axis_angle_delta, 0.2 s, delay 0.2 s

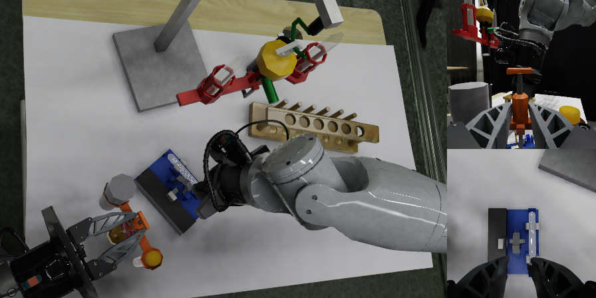R 291 -102 113, 20 17 -96, 62 -78 -1, 25. L 224 34 177, 41 -91 10, -91 -41 -2, 16. Camera 149 203 924, 22 -38 -90, -10 -93 37

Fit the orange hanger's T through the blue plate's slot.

right position: 0.2 0.4 -1.1; rotation: 0.36 0.51 0.78 0.2; gripper: 2.6
left position: 0.0 0.0 0.0; rotation: 0.22 -0.84 -0.50 0.1; gripper: 0.0
